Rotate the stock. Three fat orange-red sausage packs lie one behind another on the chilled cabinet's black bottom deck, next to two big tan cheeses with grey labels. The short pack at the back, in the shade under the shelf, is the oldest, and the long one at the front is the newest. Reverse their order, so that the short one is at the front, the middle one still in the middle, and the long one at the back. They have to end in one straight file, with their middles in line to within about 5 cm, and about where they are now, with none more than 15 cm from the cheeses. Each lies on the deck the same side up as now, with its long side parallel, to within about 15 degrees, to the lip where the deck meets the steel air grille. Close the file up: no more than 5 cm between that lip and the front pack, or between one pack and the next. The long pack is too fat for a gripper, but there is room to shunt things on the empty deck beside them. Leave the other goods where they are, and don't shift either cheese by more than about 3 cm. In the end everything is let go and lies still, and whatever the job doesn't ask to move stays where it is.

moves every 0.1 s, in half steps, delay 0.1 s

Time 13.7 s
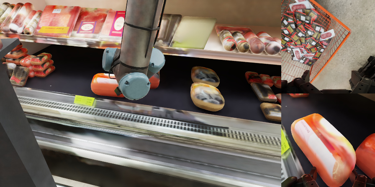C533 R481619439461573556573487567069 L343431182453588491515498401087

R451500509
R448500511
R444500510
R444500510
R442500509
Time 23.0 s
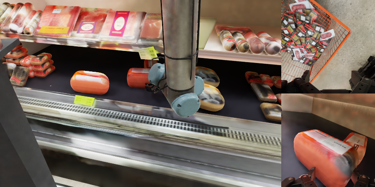C533 R515619459458541581582479553074 L343431182453588491515498401087

R442502501500508502500
R453502499500506502500
R452502503
R451502507500504502500
R448502511
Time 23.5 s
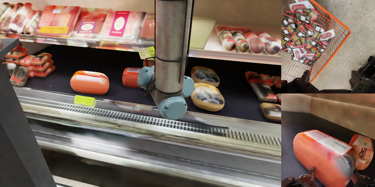C533 R509618459461541583584479550074 L343431182453588491515498401087

R446502512500504502500
R444502512
R443502514500506502500
R443502514
R453502510
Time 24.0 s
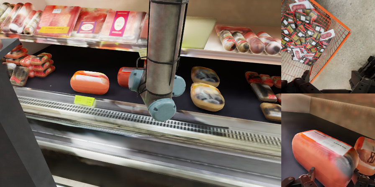C533 R502619461463541584585479548074 L343431182453588491515498401087

R454502512
R454502514500502502500
R451502517
R448502519500504502500
R446502520
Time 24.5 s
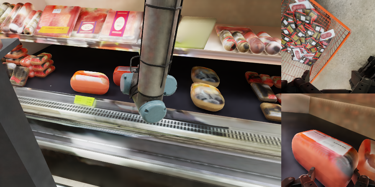C533 R496619463465541584586479546074 L343431182453588491515498401087

R446502520
R446502520
R455502516
R455502516
R455500516
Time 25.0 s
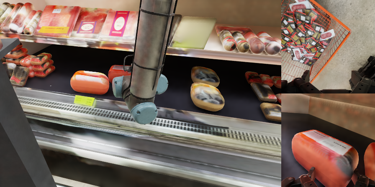C533 R490619466466541585587479545074 L343431182453588491515498401087

R453500518
R450500519
R450502521
R450502521500502502500
R450502521
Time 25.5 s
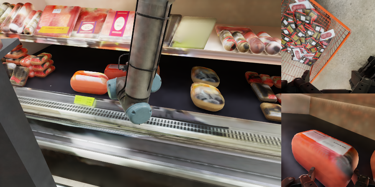C533 R484619469466541585587479545074 L343431182453588491515498401087

R459502517
R466502513
R475502511
R493500503500500500514
R510500494498500500514
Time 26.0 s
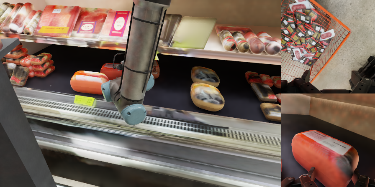C533 R478619471466540585587479544074 L343431182453588491515498401087

R524498487498500500514
R535498481498500500514
R542494479
R542496477
R539496480
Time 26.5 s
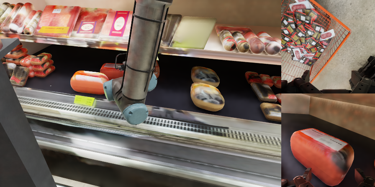C533 R482619470467541585587479544088 L343431182453588491515498401087

R541496483500502502500
R542496485499506504500
R544496486499508506500
R548496487499510506500
R552496488499510506500
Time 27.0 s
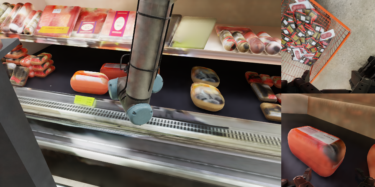C533 R487619467467541585588480543088 L343431182453588491515498401087

R552496489499510506500
R545496490499508506500
R545498492499510506500
R546498494498512508500
R548498495498514508500
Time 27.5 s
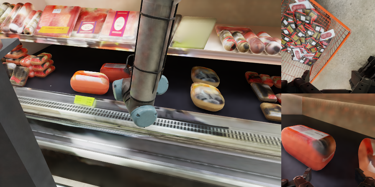C533 R494618466470541586591484539088 L343431182453588491515498401087

R550500495498516510500
R550502495498518510500
R550502495498518510500
R544502496498516508500
R544502496498514510500
